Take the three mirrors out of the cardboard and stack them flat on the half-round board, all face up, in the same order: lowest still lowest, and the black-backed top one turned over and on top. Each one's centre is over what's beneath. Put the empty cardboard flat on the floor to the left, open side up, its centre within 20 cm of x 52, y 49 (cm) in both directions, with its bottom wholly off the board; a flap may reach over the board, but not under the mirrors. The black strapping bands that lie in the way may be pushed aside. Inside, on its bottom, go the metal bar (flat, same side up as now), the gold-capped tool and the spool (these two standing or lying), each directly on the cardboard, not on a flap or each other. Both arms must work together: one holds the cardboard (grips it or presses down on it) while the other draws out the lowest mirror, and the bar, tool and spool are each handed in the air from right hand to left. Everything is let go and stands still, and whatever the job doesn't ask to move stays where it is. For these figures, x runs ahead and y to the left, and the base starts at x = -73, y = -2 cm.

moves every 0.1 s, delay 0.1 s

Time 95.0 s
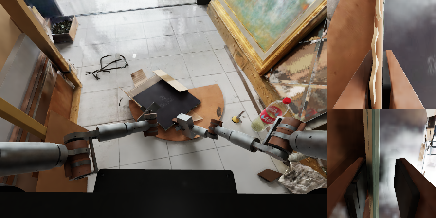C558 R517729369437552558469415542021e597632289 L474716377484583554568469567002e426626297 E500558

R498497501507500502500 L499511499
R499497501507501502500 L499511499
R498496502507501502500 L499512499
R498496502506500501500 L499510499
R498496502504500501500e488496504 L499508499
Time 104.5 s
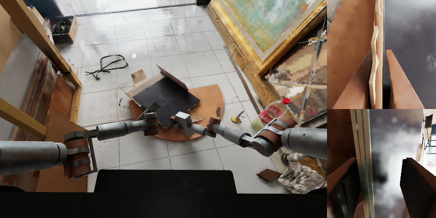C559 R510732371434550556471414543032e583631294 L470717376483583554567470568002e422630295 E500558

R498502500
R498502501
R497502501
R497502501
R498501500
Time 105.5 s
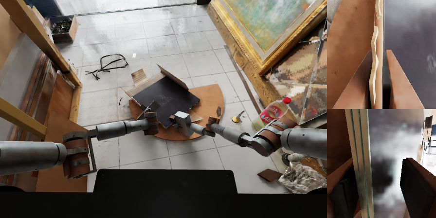C558 R513728372435550557473414544032e585627293 L474712378484583554568470566002e424627297 E500558

Re495501496
Re495501496
R499500500500500500467
R500499501500500500467
R501499501501500500472 L500502500
R501499499501500500472 L500504500
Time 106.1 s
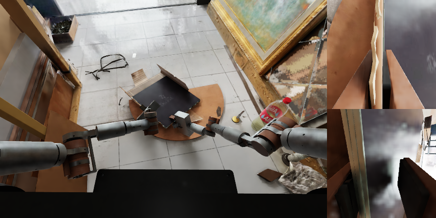C558 R513728372435550558473414543028e586628293 L474712378484583554568470566003e424627297 E500558

R501498498502500500472 L500506500
R501497498e518513486 L500506500
R501499496501500500490 L499504500
R502499496502500500490 L499505499
R501498498 L500506500
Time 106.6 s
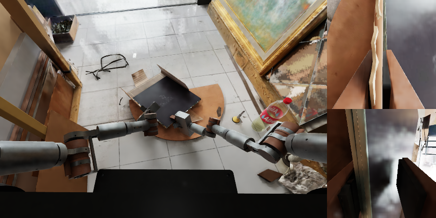C558 R514726372436548560471413540025e591632288 L474715377484583554569470566003e425626297 E500558

R501499498501500500490 L500505500
R501499498 L500503500
R501499498501500500490 L500503500
R501498498502500501490 L499504500
R501499498 L499503500
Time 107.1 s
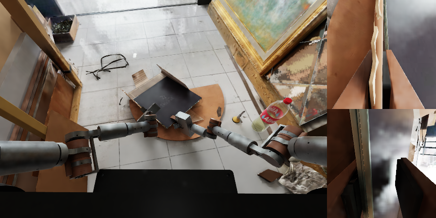C558 R514725371436547561471412537023e594634286 L474718377484583554569470566003e427626297 E500558

R501500498501501500490 L500503500
R501499498 L500503500
hold
R500500499501500501490 L500501501
R500499499 L500502501
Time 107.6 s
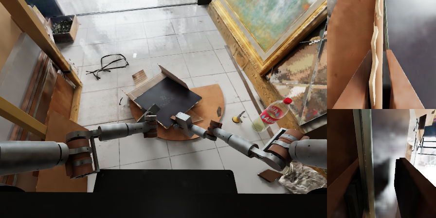C558 R515724370436545562471411535021e595635283 L474719377484583554569471566003e427625297 E500558

R502500498 L500502500
R501499498501500501490 L499502500
R500499499 L500503501
R501499499 L500503501
R501498499501500500490 L500502500
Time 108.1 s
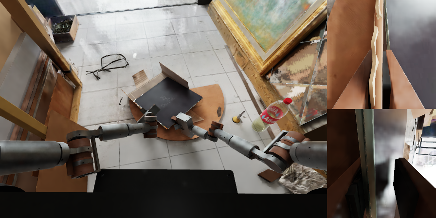C558 R515724370436544563471410533020e596636282 L474720377484583554570471566003e428625297 E500558

hold
R500499499501500501490 L500501500
R500499499 L499502500
R501499498502500500490 L499503500
L500502500
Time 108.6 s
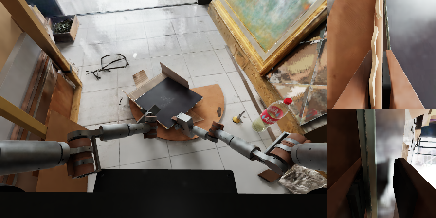C558 R516723370436543564472410532019e597637281 L474721377484582554570471565002e429624298 E500558

hold
hold
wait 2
R501500499
R502500497
R506500494
